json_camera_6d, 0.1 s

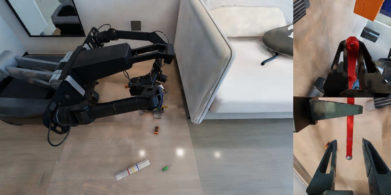R -36 -40 1015, 17 24 96, -37 92 -17, 33. L -5 -11 1068, -35 92 -19, 8 -17 -98, 13. Camera 980, 1 -61 -79
{"right": {"position": [-0.036, -0.040, 1.015], "rotation": [0.916, 0.322, -0.239, -0.365, 0.916, -0.167], "gripper": 0.033}, "left": {"position": [-0.005, -0.011, 1.068], "rotation": [0.932, 0.363, 0.017, 0.084, -0.170, -0.982], "gripper": 0.013}}

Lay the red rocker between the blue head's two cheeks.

{"right": {"position": [-0.013, -0.041, 0.994], "rotation": [0.891, 0.352, -0.287, -0.390, 0.917, -0.085], "gripper": 0.050}, "left": {"position": [0.011, -0.042, 1.059], "rotation": [0.945, 0.325, 0.033, 0.078, -0.129, -0.989], "gripper": 0.000}}
